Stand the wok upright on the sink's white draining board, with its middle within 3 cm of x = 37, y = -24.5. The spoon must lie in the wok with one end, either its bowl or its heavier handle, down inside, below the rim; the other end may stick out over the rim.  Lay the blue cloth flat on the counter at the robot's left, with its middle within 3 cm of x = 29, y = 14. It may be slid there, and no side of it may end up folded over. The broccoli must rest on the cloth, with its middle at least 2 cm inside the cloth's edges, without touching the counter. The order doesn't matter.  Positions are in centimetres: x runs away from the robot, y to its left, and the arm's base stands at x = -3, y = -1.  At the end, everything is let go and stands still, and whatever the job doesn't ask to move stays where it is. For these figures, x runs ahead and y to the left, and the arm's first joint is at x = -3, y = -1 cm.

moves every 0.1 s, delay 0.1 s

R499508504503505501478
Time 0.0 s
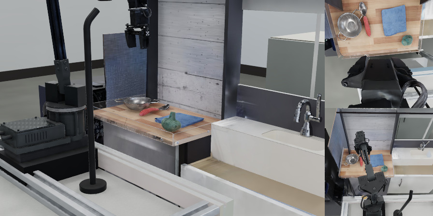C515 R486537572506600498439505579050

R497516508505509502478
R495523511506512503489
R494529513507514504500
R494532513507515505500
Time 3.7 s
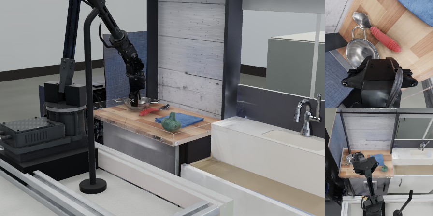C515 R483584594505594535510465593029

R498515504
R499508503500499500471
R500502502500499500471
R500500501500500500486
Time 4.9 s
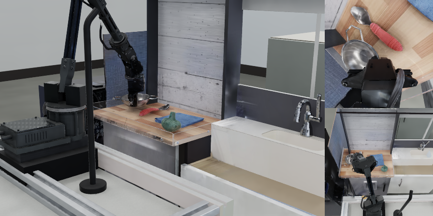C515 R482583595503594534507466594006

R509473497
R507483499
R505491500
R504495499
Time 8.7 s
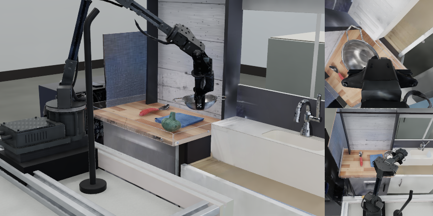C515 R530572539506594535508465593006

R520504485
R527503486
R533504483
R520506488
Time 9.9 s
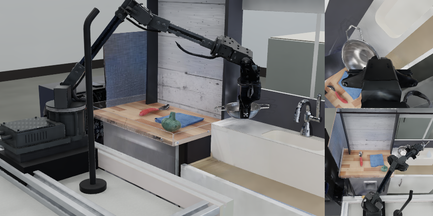C515 R556577529505594535508465593006

R503512499
R501511500
R500510500
R500511501
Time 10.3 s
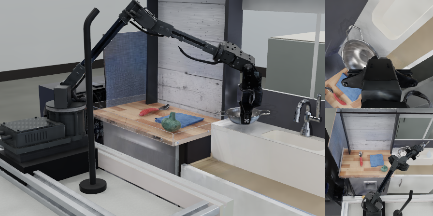C515 R557579529504594535509465593006

R500512500
R500511500
R500508501501499500519
R500506501500499500519
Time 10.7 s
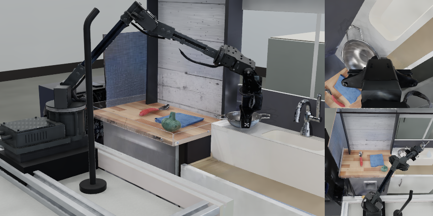C515 R557582529503594534509466593008

R500505501500500500513
R500505500
R500505500
R499505501
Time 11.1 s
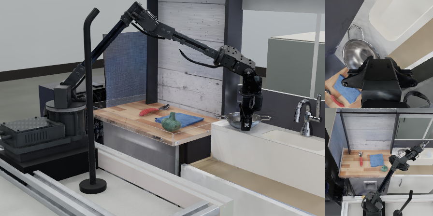C515 R557582529504594534508466594023

R499504501
R500502500
hold
hold
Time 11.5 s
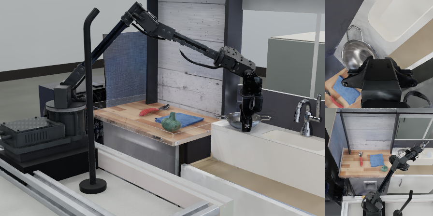C515 R557583529504594534508466594023

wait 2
R499489497
R498478493
R487474503498495500518
R476471514496490499518
R472479523495488499509
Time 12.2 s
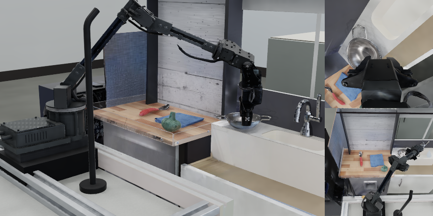C515 R555576528505594533506466594036

R472489529496488499500
R472494534496487500500
R481495524496490499500
R482495523497491499500
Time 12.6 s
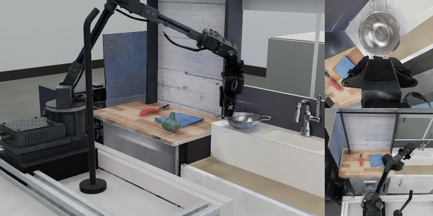C515 R544573538499596529492471595041

R477498526496491499500
R474498530496489499500
R481497524497491499500
R481498523497491498500
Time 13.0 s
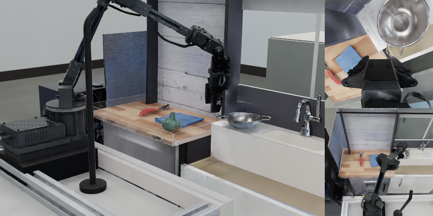C515 R536573547496597524480475595041

R477500526496490498500
R473500530496489498500
R472500531496487498500
R472501531495486498500
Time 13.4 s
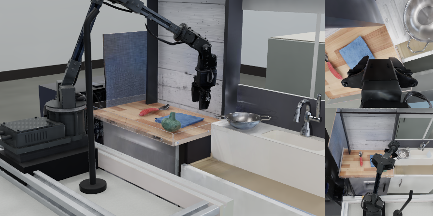C515 R527575556495598519467481592041

R473501531496487497500
R480500522497491498500
R480501521497491498500
R477502525497490497500
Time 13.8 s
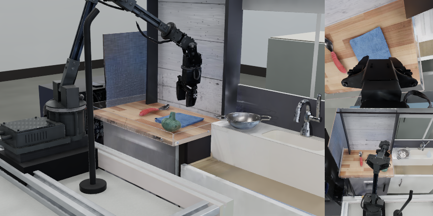C515 R520575564495599514456485588041

R472503529496488497500
R479501522497490498500
R479501522498490498500
R476502525497490497500
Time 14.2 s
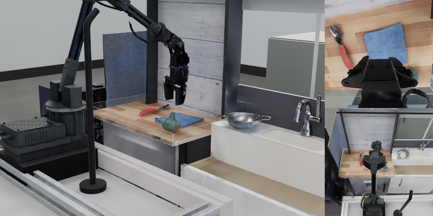C515 R512577573497599510445490583041

R471504529496488497500
R478503522497490499500
R480502521497491498500
R480505520496491498500
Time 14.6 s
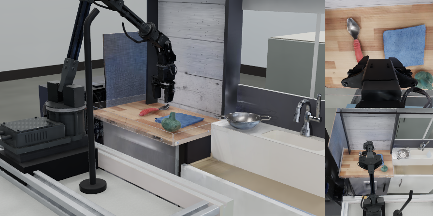C515 R503578581499600506435495576041

R479505519497491499500
R482503518498492499500
R486502514497494499500
R491502509498496499500
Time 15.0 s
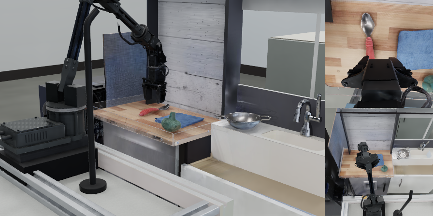C515 R497580588500600502427499569041

R494504506499497499500
R495505504
R495506504
R495506504
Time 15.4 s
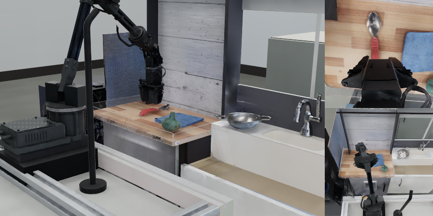C515 R495582589499600501426499567041

R496507504499498499500
R496506505
R496504504
R498501503
